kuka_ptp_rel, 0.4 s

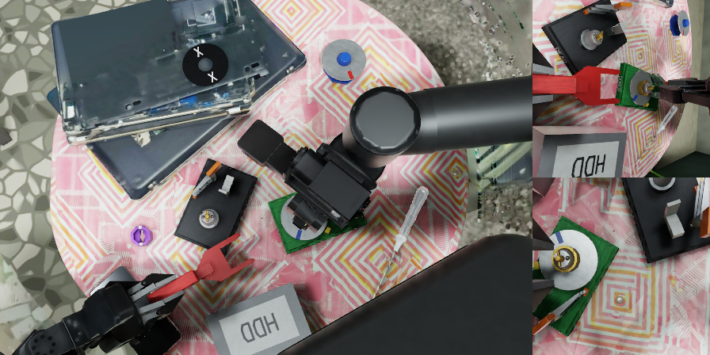R joints -38 -39 74 -113 -127 45 -83, 235 -78 99, 1 0 -100, 42 -91 0, 28. L joints -12 76 -65 -111 22 -7 -27, 220 174 95, 5 -76 -65, -100 -7 0, 20. Camera 153 42 910, 19 -9 -98, -44 -90 0

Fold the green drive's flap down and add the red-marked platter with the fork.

R: PTP_REL {A1 6.45, A2 -12.61, A3 -1.20, A4 -10.06, A5 0.80, A6 -22.73, A7 2.92}
R: GRIP(29.6)
L: GRIP(8.7)
